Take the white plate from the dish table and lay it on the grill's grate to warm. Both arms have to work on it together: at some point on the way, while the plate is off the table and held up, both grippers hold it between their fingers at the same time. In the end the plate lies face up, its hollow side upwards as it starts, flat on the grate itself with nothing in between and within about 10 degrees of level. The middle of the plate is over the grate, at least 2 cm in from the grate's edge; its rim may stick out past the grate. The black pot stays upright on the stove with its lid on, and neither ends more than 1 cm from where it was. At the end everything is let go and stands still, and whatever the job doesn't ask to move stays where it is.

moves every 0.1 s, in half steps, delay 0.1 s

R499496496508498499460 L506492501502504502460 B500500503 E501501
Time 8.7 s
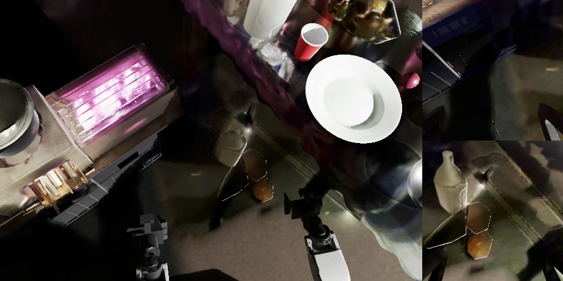C570 R608783306494561579597486518088e627752155 L468786280479564574598513516089e502752133 E500536

R497490491514498498460 L512486502503506505460
R496486475526496492460 L525468506509514510460
R496484465532494489473 L535454508512522514473
R494474450539490484490 L548436506515530521490
R497466445542490481500 L554424507516534525500
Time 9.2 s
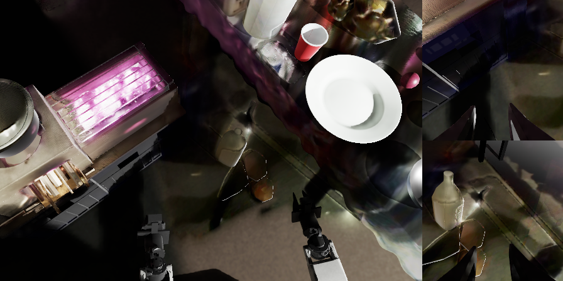C570 R607778303494542590596478517030e629752147 L475779282485558580598518506030e498752131 E500536

R500454443543492475500 L561414511520538528500
R501448447543494475500 L565408513522540528500
R498440453539494474500 L567406513521542530500
R500438455533494471500 L567406513521542530500
R501432462529496471500 L566400515521542530500
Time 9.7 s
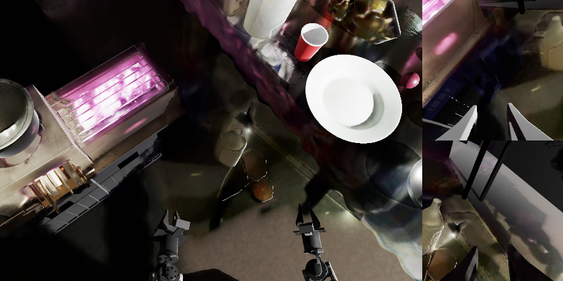C570 R608765291494508599587452509028e639749133 L493759284503543590589540478029e482748128 E500536

R502430464527496470500 L566398517524542528500
R501428470523498472500 L568398518524542528500
R501428472520498469500 L570400518524542528500
R502426474514498468500 L570398516524542528500
R504424476512498468500 L570398518524542528500
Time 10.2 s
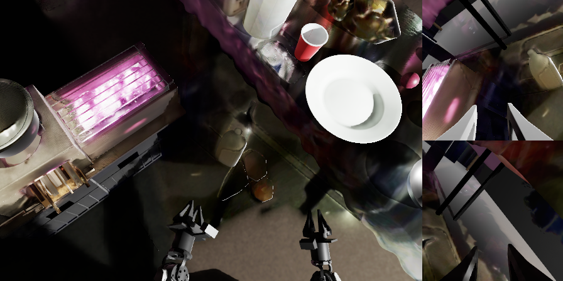C570 R609747284492489599571430498028e649745128 L513736288529530591565564458029e465741137 E500536

R504424478508496467500 L568398518524540528500
R503426482506496466500 L570396518524540528500
R505424485502496466500 L572396518524542528500
R507422485500496465500 L568400518524540526500
R502448490501496480500 L542430513517526517500
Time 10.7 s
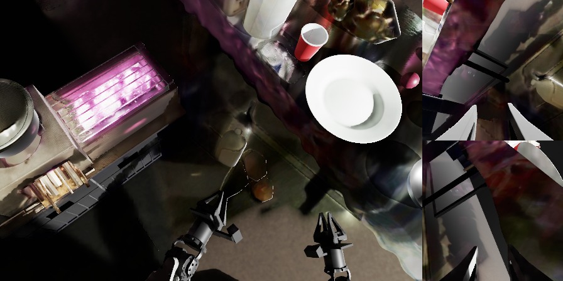C570 R610730280486489598549413497028e663739128 L532714291554525580532582453029e454734154 E500536

R504450490499496480500 L540434513515524517500
R503474494496498487500 L532462505510518514500
R500450490499494480500 L543450507513526517500
R501464494500498486500 L529452509512518512500
R501452492498494477500 L540440513514524515500
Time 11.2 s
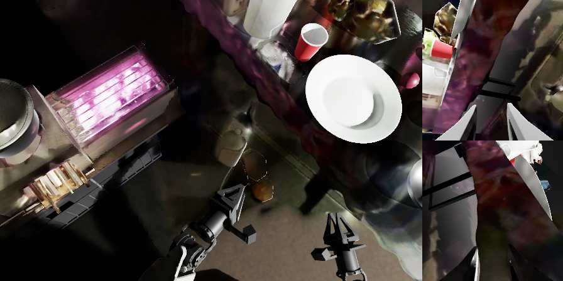C570 R612720279481493598534406499028e674734131 L542701292567524570511590458029e452728168 E500536

R501466496496496485500 L533454510510518512500
R499450492496492479500 L547446510514524515500
R503464496498496486500 L535454508512518512500
R499450494497492479500 L543444509514524515500
R501468496496496485500 L533454508510520512500
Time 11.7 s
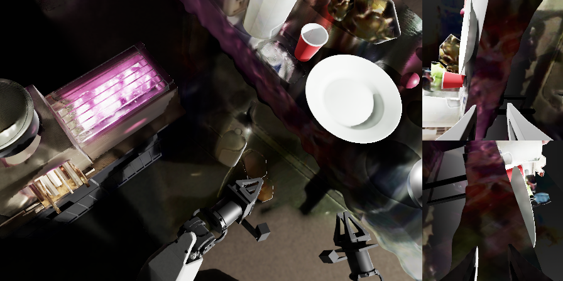C570 R613711278477500597519402504028e686726136 L551689294576527560494594466029e453721181 E500536

R497450491496492479500 L543444511514524515500
R501462494498494486500 L535454506510520512500
R499460494497492483500 L543450508512522514500
R501456492493490481500 L549440509513526517500
R497462491493490483500 L543448509512522514500
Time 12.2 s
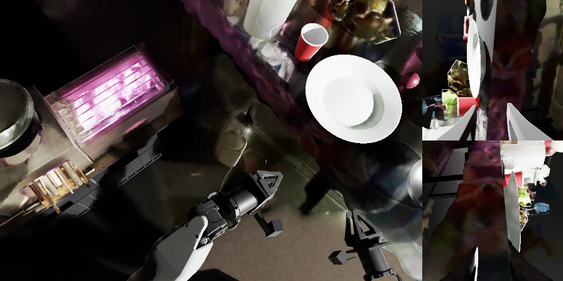C570 R614702278473508596505401509028e695718142 L561679295582532548477594477029e456714194 E500536

R497462493498492486500 L533448510511516508500
R495488495499496494500 L513476504506508503500
R495500495 L504498503
R495500495 L500510500
R497500495 L500508500
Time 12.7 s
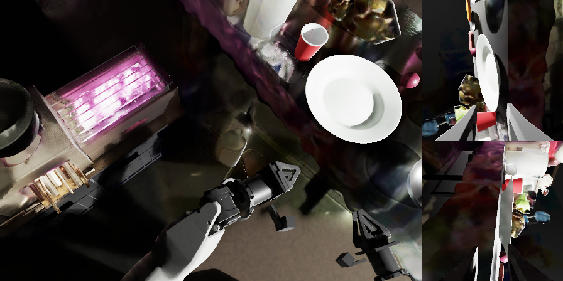C570 R615696277470512595496401511028e702711146 L566670296585533542470594485029e459708203 E500536

R496500497 L498508500
R496502497 L498508500
L500506500
hold
hold
hold
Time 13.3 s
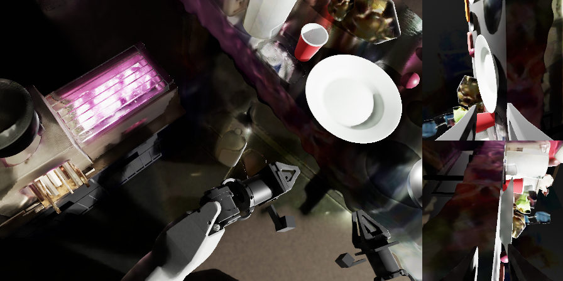C570 R615696277470512595496401511028e701712146 L567671296585533541470594485029e459708203 E500536

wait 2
B504504498
B507507496
B511511494
B513513494
B514514493
B515514493
B515514493
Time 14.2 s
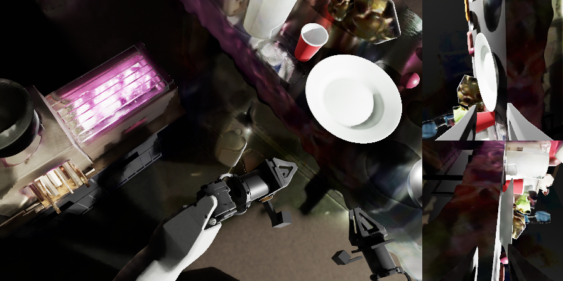C570 R613696279471512595496401511028e698712147 L565671299585533540470594485029e457708207 E500536

B515514493
B515514493
B514514493
B514514493
B514514493
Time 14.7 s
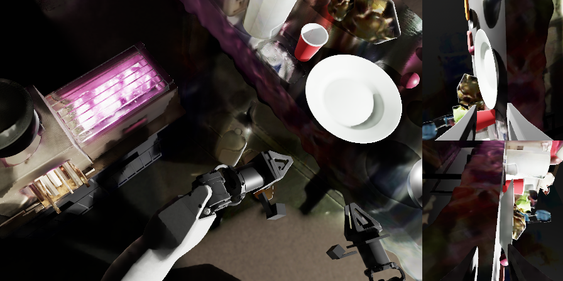C570 R610696282473512596496401511028e693712148 L563671303586533539470594486029e453708213 E500536

B514514493
B515514493
B515514493
B515514493
B515515493
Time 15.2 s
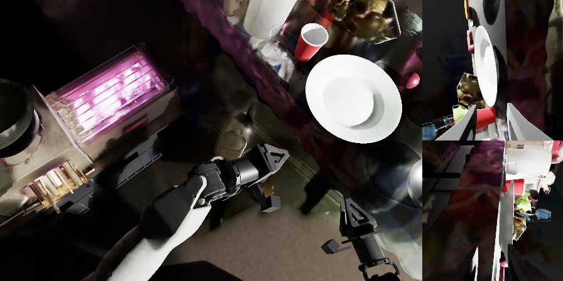C570 R608696285475512596497401511028e688712149 L561671306587533537469594487029e449708219 E500536

B514515493
B514515492
B514514493
B514514493
B515514493
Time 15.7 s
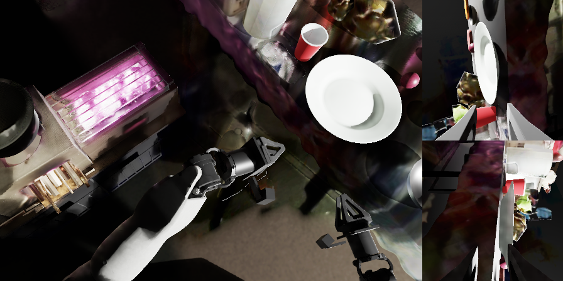C570 R605696288477512596497401511028e683712151 L559671310587533535469594487029e445708225 E500536

B515514493
B515514493
B515514493
B514514493
B514514493
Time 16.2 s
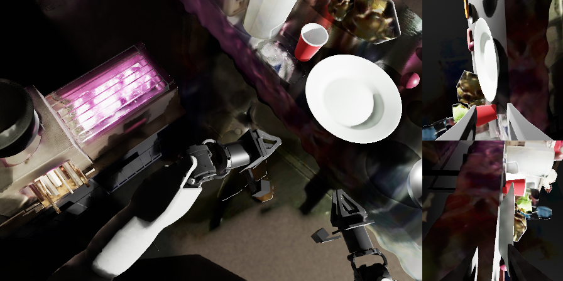C570 R603696291478512597497401511028e678712152 L557671314588533534469594488029e442708231 E500536

B514514493
B514514493
B514514493
B515515493
B515515493
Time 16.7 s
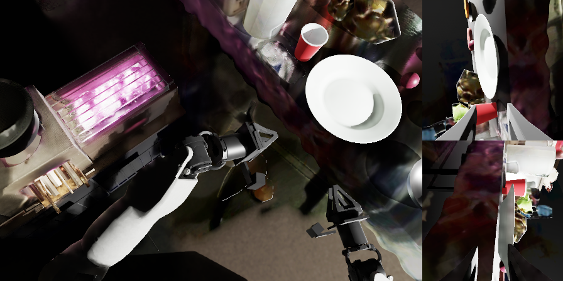C570 R601696294480512597497401512028e674712154 L555671318589533532469594488029e439708237 E500536

B515515493
B515514493
B514514493
B514514493
B514514493
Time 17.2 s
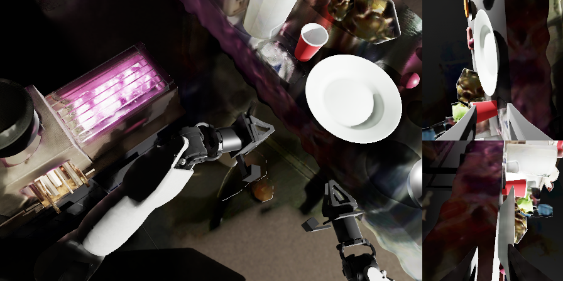C570 R599696297482512598498401512028e669712156 L553671322589533530468594489029e435708243 E500536

B514514493
B514514493
B514514493
B515514493
B515515493
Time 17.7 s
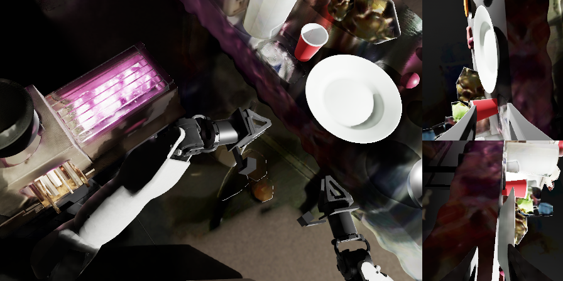C570 R596696300484512598498401512028e664712157 L552671326590533529468594489029e432708249 E500536

B515515493
B514515493
B514514493
B514514493
B514514493
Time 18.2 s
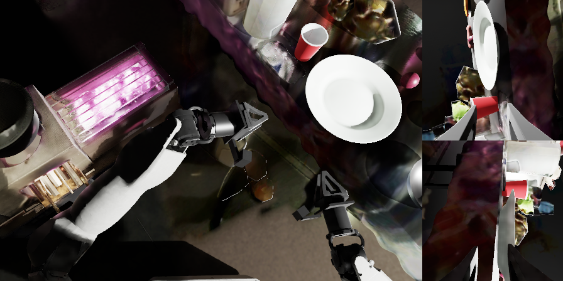C570 R594696303486512598498401512028e659712159 L550671330590533527468594490029e429708255 E500536

B515514493
B515514493
B515514493
B514515493
B514515493
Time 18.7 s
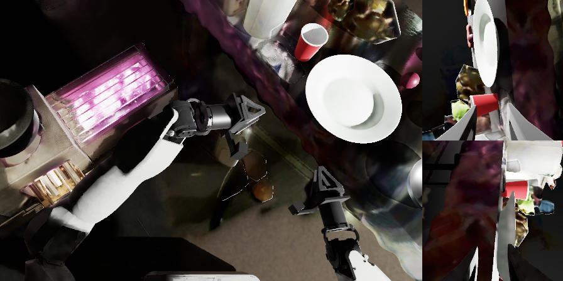C570 R592696306488512599498401512028e654712161 L549671334591533525468594491029e426708262 E500536

B514515493
B514514493
B514514493
B514514493
B514514493
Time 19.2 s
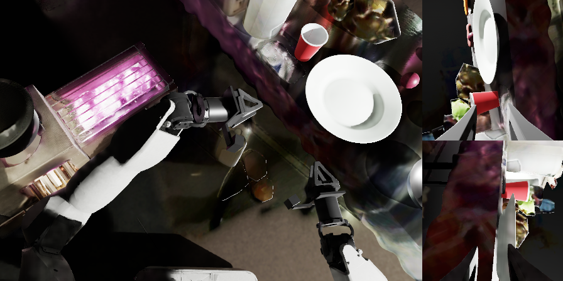C570 R590696309489512599498401512028e650712164 L547671338591533524468594491029e423708268 E500536

B515514493
B515514493
B515515493
B514515493
B514515493
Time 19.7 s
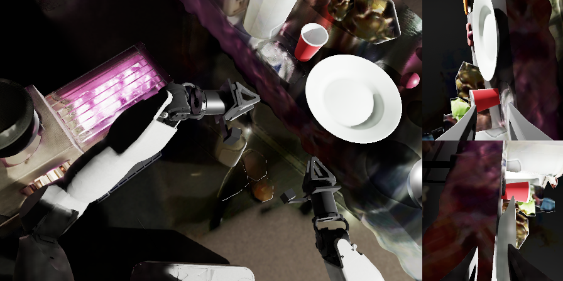C570 R588696313491512599499401512028e645712166 L546671342592533522468594492029e421708274 E500536

B514514493
B511511495
B507507497
B504504499
hold
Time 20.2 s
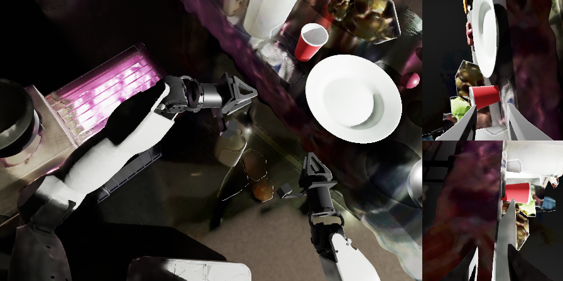C570 R587696316493512599499401512028e641711168 L544671345592533521467594492029e419708279 E500536

hold
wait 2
R514494495496504500500 L514506507500504500500
R529488490492506500500 L529514514500506500500
R553478481488512501500 L556530529500512500500
R569476474484514501500 L578530533502516500500
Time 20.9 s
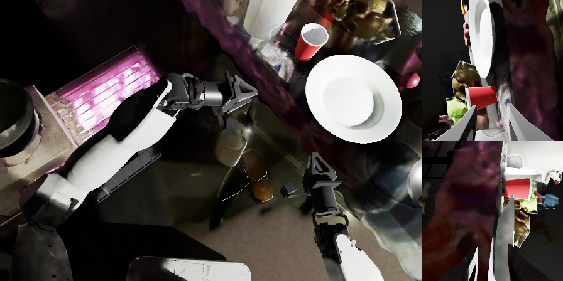C570 R591694315496515599500401515028e642710167 L547674348592534518466594493029e422708281 E500536

R586472469480518501500 L599536542500520500500
R596470468476520499500 L611538543500522500500
R589480487478518501500 L606534536500520498500
R575488508482516501500 L598526522502518498500
R546504523488508501500 L573516510502510498500
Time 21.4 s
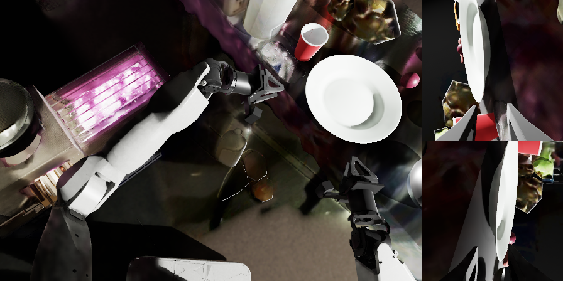C570 R613687309511532594504405531028e644704162 L569685358594535503465594499029e441706288 E500536

R524502533 L554508503
R510498523 L528500498e515488509
R503500508 L508498501e501488508
L496496506
L494496506
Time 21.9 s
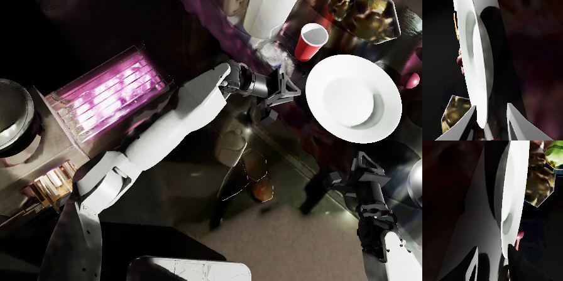C570 R618688313514535593505406535028e647702166 L579688357594534499466594502029e450704290 E500536

L498498504
hold
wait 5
R499500514 L510502501
R498504526 L522506503
R499504544502502498500 L538508500498500502500
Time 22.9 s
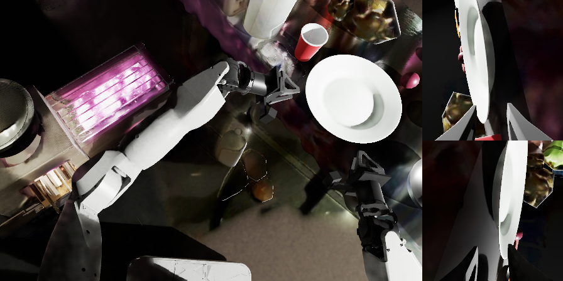C570 R617688314513535593505406535028e648702168 L579687359594534500466594501029e451703291 E500536

R504502554 L554510493
R506502560 L561508490
R510498559 L560506492e541484507
R513496549 L548506495e529484508
R511496539e504502534 L536502498
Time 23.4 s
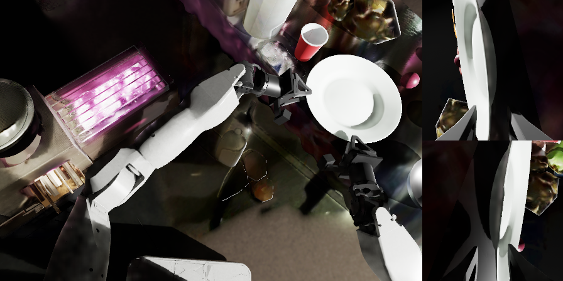C570 R617691327514535593505406534028e653698180 L590691358594535499465594500029e458702292 E500536

R508496526e499508522 L524498500
R505496518 L518500499
R505500510 L512500495
R504500506 L508498495
L506498496
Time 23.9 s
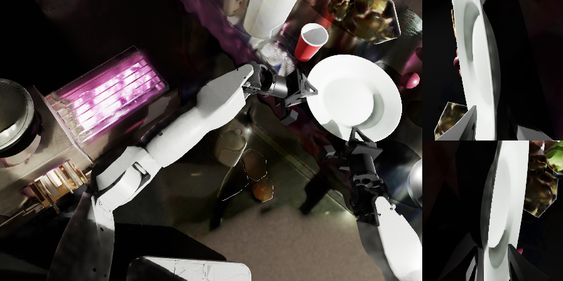C570 R618690332514534593505406534028e653698185 L594691359594535500465594500029e461700292 E500536

L506500496
L506500496
L504500498
hold
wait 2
R500500500502500500471 L500500498498500500471
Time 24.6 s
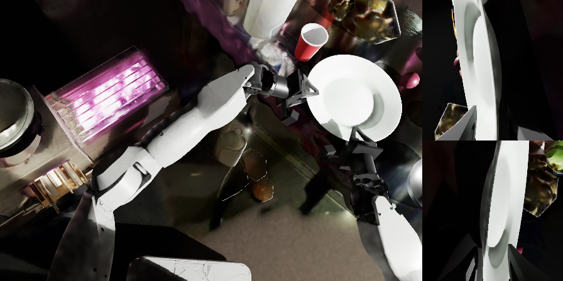C570 R618691332514534593505406534028e653699185 L594691358594535500465594500029e462700292 E500536

R500500500502500500471 L500500500498500500471
R500500498500500502484 L500498500500500500484
R498510496 L500506498500500502495
R498510498 L498508498502500504495
R498508498 L498506500500500504495e490490507
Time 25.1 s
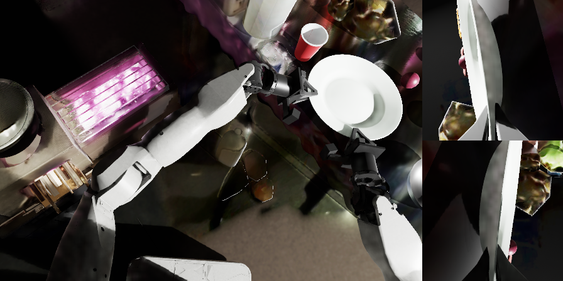C570 R619688332515531594505405531004e653699185 L595689359595532500468595499006e462699293 E500536

R498494496 L498492500e491484511
R498478496 L498480496
R495456488 L495458490
R495440480e506490502 L495440482
R492436476e502494496 L493434478
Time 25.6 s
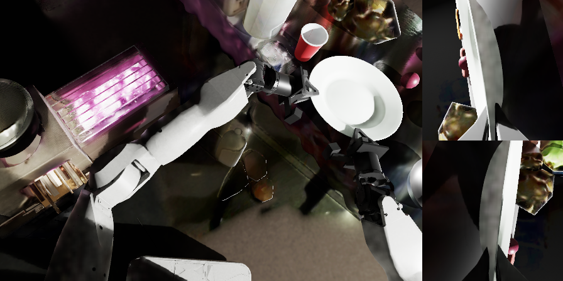C570 R619685331514536592508407535004e654698186 L595686357594535499465594497006e461697294 E500536

R490438477506498494496 L492436476
R493460486506498496496 L495462486
R496482496506498496496 L496482496
R496492500504498496496 L496492500
R496492500504498496496 L496492502
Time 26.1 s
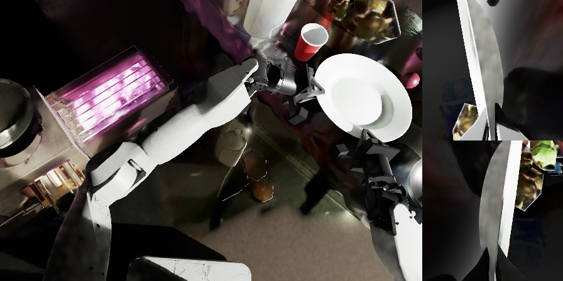C570 R618677327514535593508406534004e654697185 L594677353594535500465594498006e459695295 E500536

R496490500504498496496 L496492502
R496490500504498496496 L496492502
R496490502504498496496 L496494500
R498492502 L498494500
R498492500 L498496500
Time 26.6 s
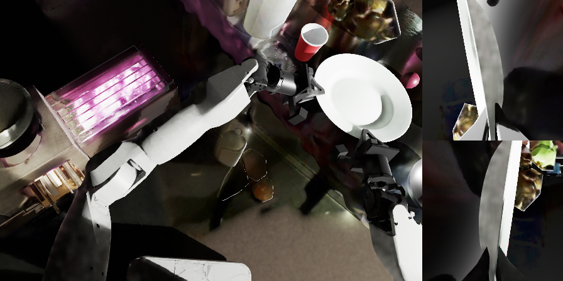C570 R618677327515534593507406534004e654697185 L594677353594535500465594498006e459695295 E500536

R498494500
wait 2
R500496500
R487496491 L487498491
R475498484 L477498483
R460498469500494500496 L458500465502496498495
R455500461500490500496 L445504453500490498495
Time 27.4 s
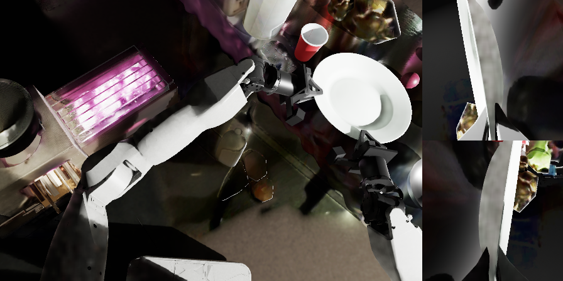C570 R615674325514532594505405532005e654697184 L591675351594534500466594499006e455697294 E500536

R435510450498484500496 L420508439500484498495
R423514449498480500496 L403514432500480500495
R411514456500478500496e484520477 L390516437502478498495
R408514466500478500496e491514491 L384518445502476498495
R403516480500476500496 L381522460502476498495
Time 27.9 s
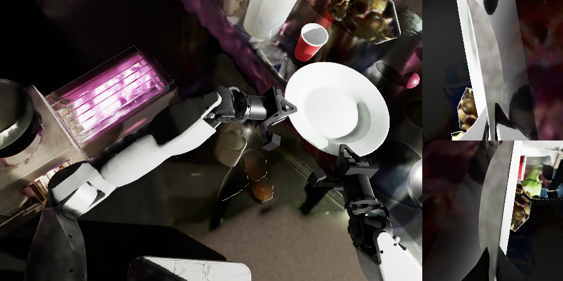C570 R598675315500531595499405531005e652699179 L570675337593532515468595496006e432706285 E500536

R399516493500474498496 L378520468502476498495
R396516509502474498496 L375522484502474498495
R395514519502474496496 L373524494502472496495
R392516535502474498495e508496598 L372528506502472496495e398514416
R385522552502472498495e485526613 L369532521502470498496
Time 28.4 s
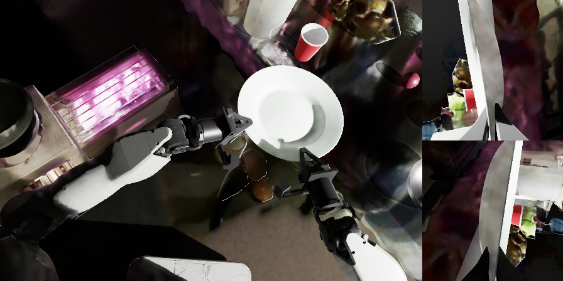C570 R574679314480529594491404528005e654698187 L542679330590530533471595492005e406712270 E500536

R374528570504470498495e461558633 L364536533502466500496
R369534583504468498495e443576640 L355538548504462502496
R387526583506476498496e442574632 L391528551502468504496
R378530600506474496496e425582645 L382530564502464506496
R400522595508480495496e432570631 L408520564502468506496
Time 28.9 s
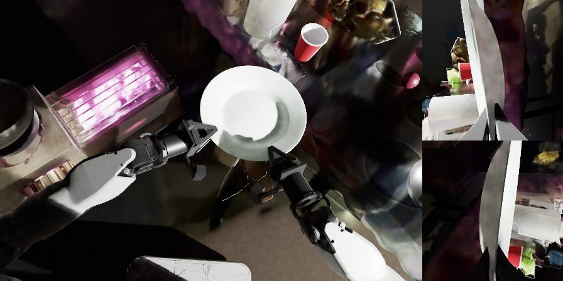C570 R555684317463529588487404526004e650704199 L521684328586526544476597490005e387711252 E500536

R376528600508474494496e417576641 L386524561504464506496
R359532609506470496496e401578652 L366532565502460506496
R339534612504464496496e386578659 L348534562502456504496
R331540619502464496496e376572662 L342542564498454504496
R328538623502464496496e370562663 L342542568498454506496
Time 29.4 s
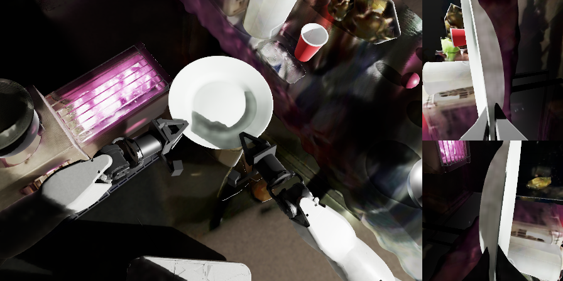C570 R536689328449526582483404520004e639715216 L500689333576525559478597487005e374706240 E500536

R330540623504464496496e370550657 L344544570500454506496
R334544621504464496496e371536647 L350548568500456506496e458464443
R341554617502464496496e374526632 L358558561498458504496e469474448
R351556610502466496496e380516620 L367564557498460504496
R362562603500468496496e387508606 L379570552498462504496
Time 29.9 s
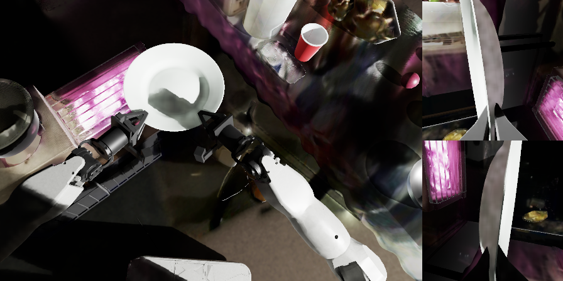C570 R508697347431525568479403514004e618723239 L472698344558526578482597482005e364698226 E500536

R374564596500470498496e392502595 L389572547496464504496
R392570589500474498496e401496581 L405576544498468502496
R405570580500478498496 L418580539498472500496
R421576573500480496496 L432586536498474500496
R429580573500480496496 L440590536500474500496
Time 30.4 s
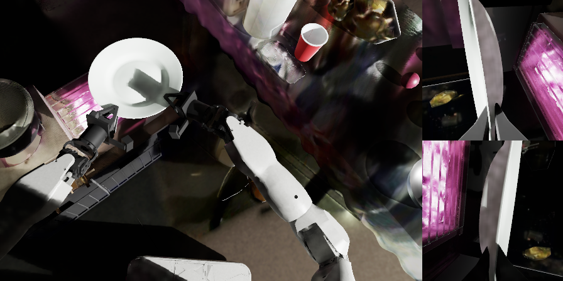C570 R483714367417525549476403509005e596723258 L449714355536528589485596476005e362698221 E500536

R430584569500482496496 L442592540500476498496
R428584567500486496496 L440594540498480498496
R430580557502494496496 L438588538498488500496
R433574546 L438584536500494500496
R450568533 L452576527
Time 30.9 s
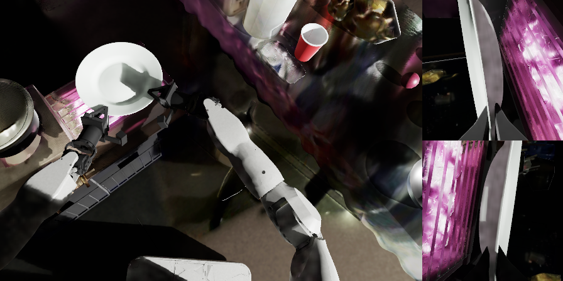C570 R468735380411525538475403505005e577720269 L435735365523528593489596474005e368707220 E500536

R463564524 L465574520
R479554515 L483562513
R487548513 L491552509
R491534511 L492540506
R491524511 L494530504
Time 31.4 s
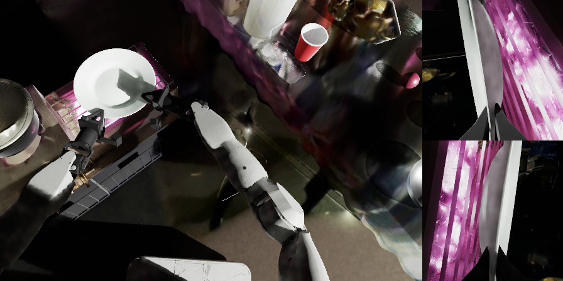C570 R462749384411526538474403506005e567719271 L429750368523528593489596474005e372712220 E500536

R491516509 L496522504
R491512509 L496520502
R493510508 L496516502
R492508506 L496512502
R492506506 L496510502
